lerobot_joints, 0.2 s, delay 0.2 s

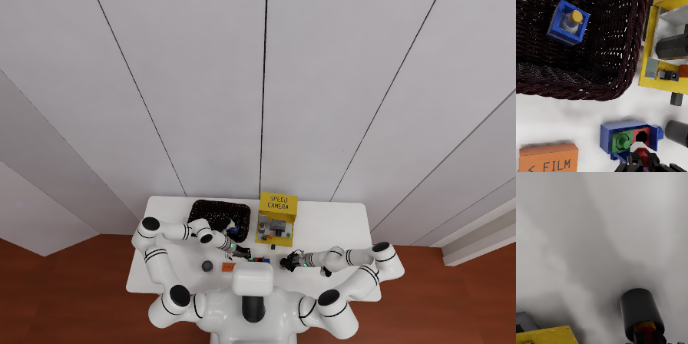R joints 46 66 1 100 72 -5 -14, 248 -139 65, 14 50 -85, -96 28 1, 12. L joints -62 -71 -13 -99 83 -27 -61, 258 40 110, -2 -49 -87, 6 -87 49, 12. Camera -96 -8 1435, 52 1 -85, 4 -100 1
{"right_j1.pos": 46.1, "right_j2.pos": 66.4, "right_j3.pos": 0.7, "right_j4.pos": 99.8, "right_j5.pos": 72.2, "right_j6.pos": -5.1, "right_j7.pos": -14.3, "right_grip.pos": 20, "left_j1.pos": -62.0, "left_j2.pos": -71.5, "left_j3.pos": -12.8, "left_j4.pos": -98.6, "left_j5.pos": 82.9, "left_j6.pos": -27.4, "left_j7.pos": -60.7, "left_grip.pos": 20}

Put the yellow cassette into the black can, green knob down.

{"right_j1.pos": 44.4, "right_j2.pos": 66.5, "right_j3.pos": 2.5, "right_j4.pos": 99.9, "right_j5.pos": 70.7, "right_j6.pos": -6.1, "right_j7.pos": -14.7, "right_grip.pos": 40, "left_j1.pos": -62.0, "left_j2.pos": -71.5, "left_j3.pos": -12.8, "left_j4.pos": -98.6, "left_j5.pos": 82.9, "left_j6.pos": -27.4, "left_j7.pos": -60.7, "left_grip.pos": 0}
